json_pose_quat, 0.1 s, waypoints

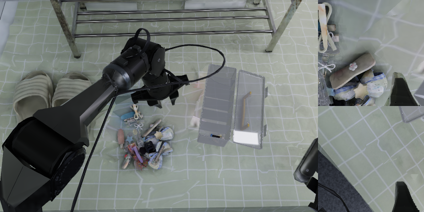R 153 -271 161, 39 12 -91, 78 -57 26, 30. L 358 29 99, 5 -21 -98, 26 -94 22, 29. Camera 9 49 761, 45 0 -89, -1 -100 0
{"right": {"position": [0.153, -0.271, 0.161], "rotation": [0.040, 0.861, 0.463, 0.206], "gripper": 0.030}, "left": {"position": [0.358, 0.029, 0.099], "rotation": [0.109, 0.985, 0.131, 0.010], "gripper": 0.029}}

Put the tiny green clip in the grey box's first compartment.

{"right": {"position": [0.153, -0.272, 0.160], "rotation": [0.039, 0.861, 0.463, 0.206]}, "left": {"position": [0.369, 0.092, 0.100], "rotation": [0.083, 0.968, 0.239, 0.001], "gripper": 0.028}}
